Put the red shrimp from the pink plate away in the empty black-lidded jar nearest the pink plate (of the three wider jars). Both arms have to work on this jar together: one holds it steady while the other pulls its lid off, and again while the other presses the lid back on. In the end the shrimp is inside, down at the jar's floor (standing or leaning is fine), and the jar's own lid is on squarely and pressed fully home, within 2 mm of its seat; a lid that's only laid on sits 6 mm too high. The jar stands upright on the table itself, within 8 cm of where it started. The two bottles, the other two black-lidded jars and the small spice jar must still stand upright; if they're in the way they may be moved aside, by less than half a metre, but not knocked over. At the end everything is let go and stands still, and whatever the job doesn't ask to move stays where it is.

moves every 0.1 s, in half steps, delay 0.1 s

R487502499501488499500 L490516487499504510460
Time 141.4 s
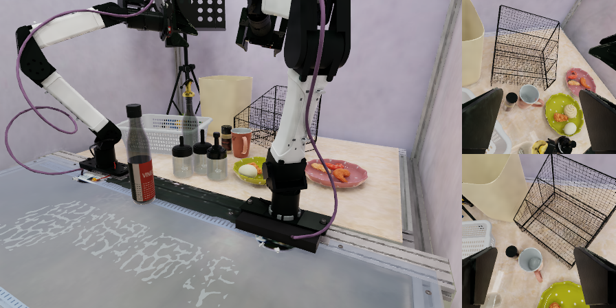C520 R528496491523527593595514473087 L466489507590508542542463417087

R476504496504478499500 L480532475496508518460
R464516485506464497500 L458536457496512527464
R456518471510452496500 L444532440496516533491
R453524451514440494500 L415510421501516534495
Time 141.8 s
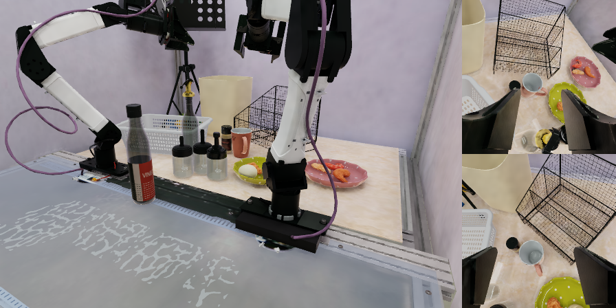C520 R525502490515531594597512481087 L464495506589519541545464418043

R450530440517430494500 L394492411505516535500
R447546429517422491500 L370478427508496535500
R442558422517416488500 L356476447508476535500
R438568418517412488500 L394484422509498531500
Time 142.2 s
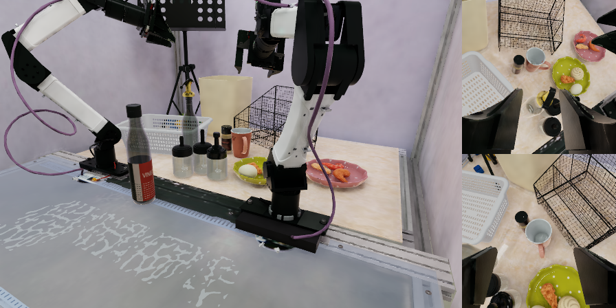C520 R521514480489532594599510508087 L450489495588529538546472416041

R438572415518410487500 L435496398510526530500
R439574413518410487500 L485516374507552527500
R443576412518410487500 L518524381507556524500
R448576416521412487500 L557554433510526524500
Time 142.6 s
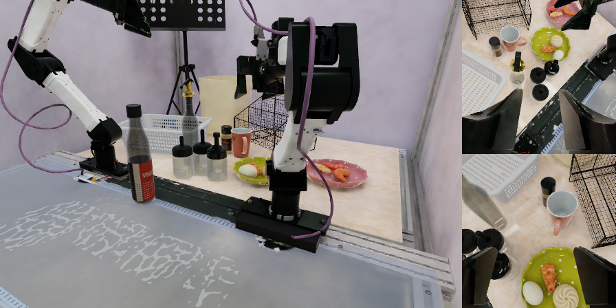C520 R517530468458533585591507542087 L441485472593535510518481403041

R452576420521416487500 L584576462512508525500
R455576431521424490500 L603598471510506524500
R457576441520432491500 L615598467509512520500
R460578458518444495500 L627594461506518517500
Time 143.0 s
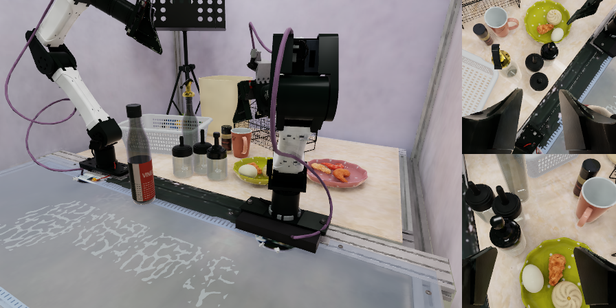C520 R513544459435532569572499569087 L452499466586551508514491401041

R461582471516454498500 L631590457504520513500
R463582484514466503500 L625586457503520508500
R466574495514476505500 L617586460501518504500
R466560498514482508500 L600588469499516501500
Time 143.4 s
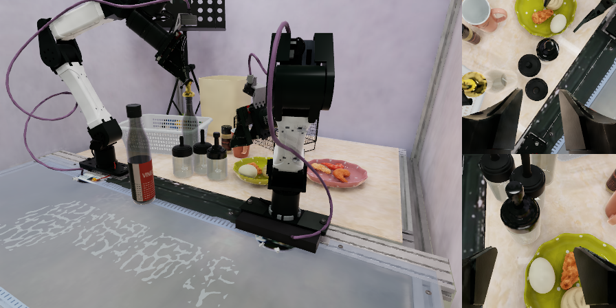C520 R509561454425534556559498580087 L470518461576564505508498400041

R465548496513486510500 L586584477497512497500
R470532496509488508500 L566582486499508496500
R474522495504490510500 L552582489499506496500
R482502499504492507500 L535570492499504496500
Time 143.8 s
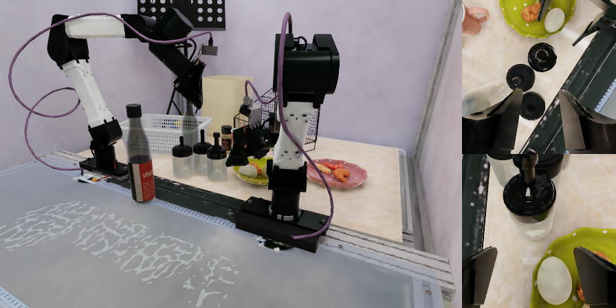C520 R505573452422533553556500583087 L480535459572570502504500400041

R486494500504494507500 L525558497497502494500
R487488499504494507500 L520538500497502494500
R487490496503494506500 L517526500497502494500
R487492493500494506500 L514510500497502494500
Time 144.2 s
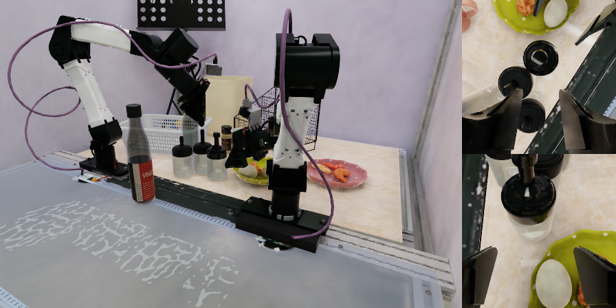C520 R505573453421531553556498583087 L481546458570571502503500400041

R487494493500492506500 L513502498497502494500
R490494493500494506500 L511500500
R491494494501494504500 L510500498
R494496494 L508500500
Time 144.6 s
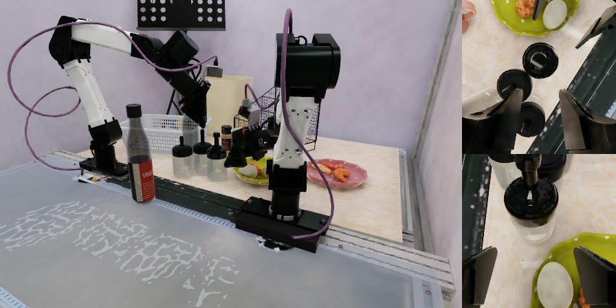C520 R504573452420530552555499584087 L482547458571570501502500400041

R496498496 L507500498
L504500499
hold
hold
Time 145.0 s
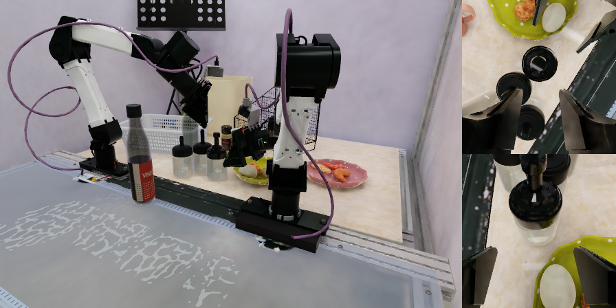C520 R503572452419529551553499585087 L483547458572570501502499400041

hold
hold
R502492518507504498500 L506500500500500497500
R501482537516508498500 L516500498500500494500
R492484548518508501500 L525508500
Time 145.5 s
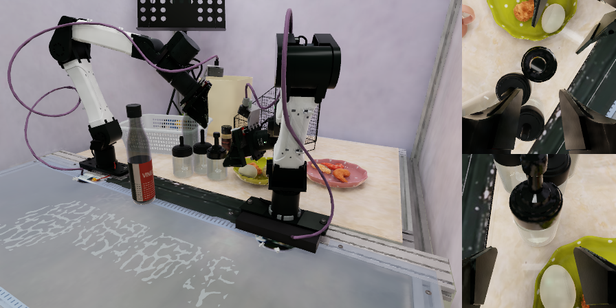C520 R503572452419528551553499585087 L483547458572569500502499400041

R487492554518510501500 L531514500
R480504555514512503500 L535526501
R475506557513514504500 L537532502
R471508553511514505500 L534534502
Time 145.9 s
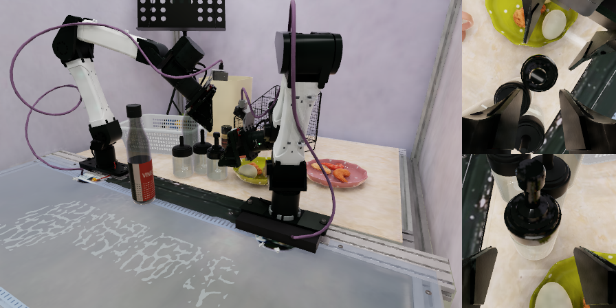C520 R498574456417525550551498586087 L487550458572569501502499400041

R471508547511514505500 L531534502
R474508536510514504500 L524528501500500497500
R475510529509512503500 L520526500
R485506524509512503500 L516516498500500500500
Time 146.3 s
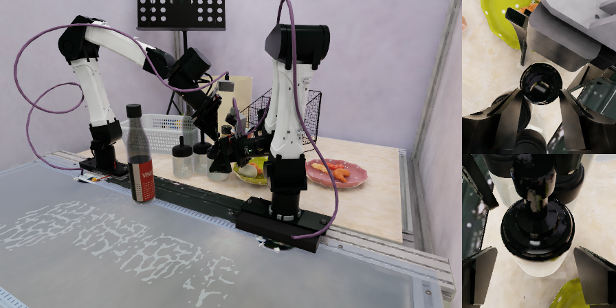C520 R492579457416524549550501586087 L491557459572570501502499400041

R492506523506512503500 L510512498
R500498523507512501500 L507504498
R503492523506512500500 L504498499
R507492521506512500500 L504496499
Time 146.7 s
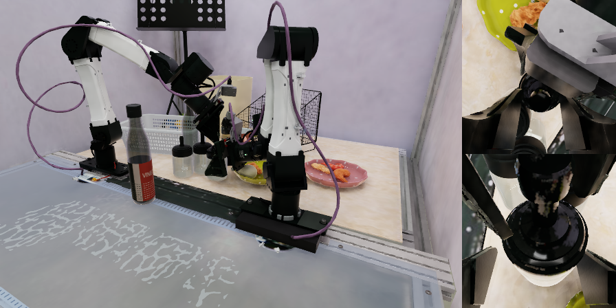C520 R489581457416523549551502586087 L492560459571570501502500400041

R509494520504510499500
R509494520504510499500
R509496520504510499500
R507494518504510499500
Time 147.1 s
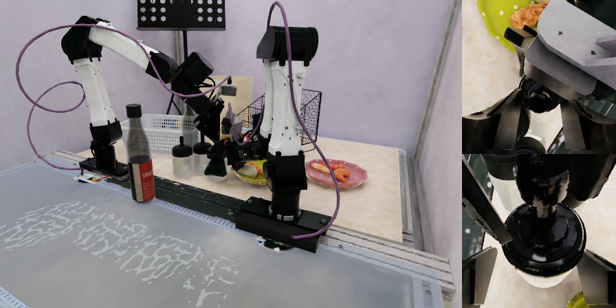C520 R489581458417523550552502585087 L492560459572570501502499400041

R506494514504506499500
R504496510
R502496507
R500496506
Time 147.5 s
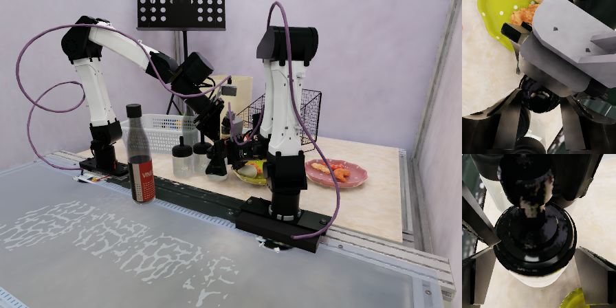C520 R490581459418523553555501584087 L492560459572570501502499400041

R500496506
R500496506
R499496504
R500496503
R500496503
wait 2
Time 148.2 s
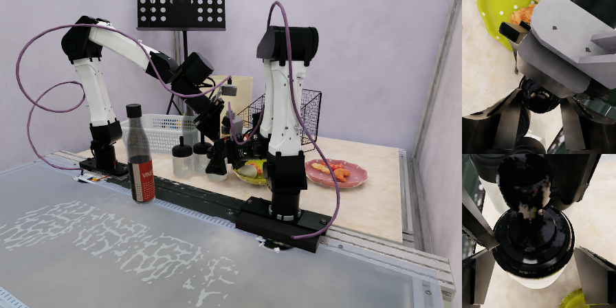C520 R490581459418523553555500584087 L492560459572570501502499400041

R500504497
R499506496
R499504496
R499504496497500500460 L500498500500500500460
R501504499497500500460 L500498500500500500460
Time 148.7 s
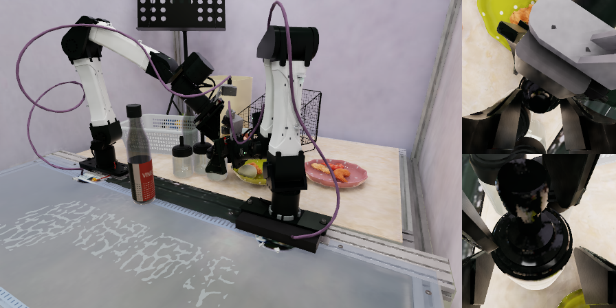C520 R490580460418522553555500584082 L492560459572570501502499400034

R501502499500500500460 L500498500500500500473
R501502499500500500460 L500498500500500500481
R500502497500500500460 L500498500500500500481
R500502497500500500460 L500498500500500500481
